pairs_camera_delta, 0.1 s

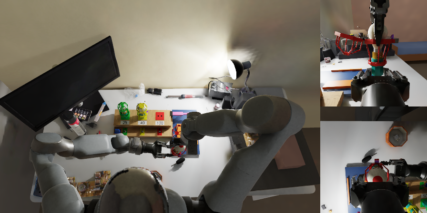R 92 204 1165, -16 42 90, -99 -8 -14, 70. L 81 239 1236, 97 17 18, -7 90 -44, 34. Camera 1305, 2 -44 -90

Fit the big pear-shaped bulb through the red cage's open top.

R: position x=+0 y=-4 z=-4 rotation rx=+0.0 ry=-0.3 rz=+0.2 grip=-40 | L: position x=-1 y=+0 z=+2 rotation rx=+0.0 ry=-0.1 rz=+0.0 grip=-34
